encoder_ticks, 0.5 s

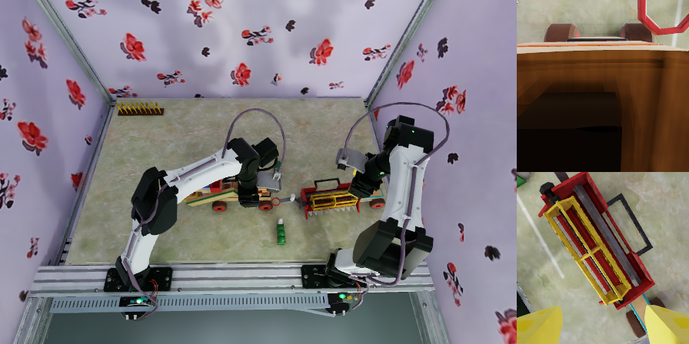R joints -21 83 85 -92 -15 -87, 231 -348 211, 10 23 -97, 91 -41 0, 55. L joints -52 123 108 -70 3 37, 258 -46 83, 0 -9 -100, -100 -1 0, 70. Camera -121 -44 912, 48 -3 -88, -2 -100 2
1807,2988,3015,1007,1882,1061,55,1451,3450,3273,1252,2085,2469,70

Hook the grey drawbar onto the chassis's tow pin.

1807,2988,3015,1007,1882,1061,54,1455,3445,3364,1167,2093,2472,70
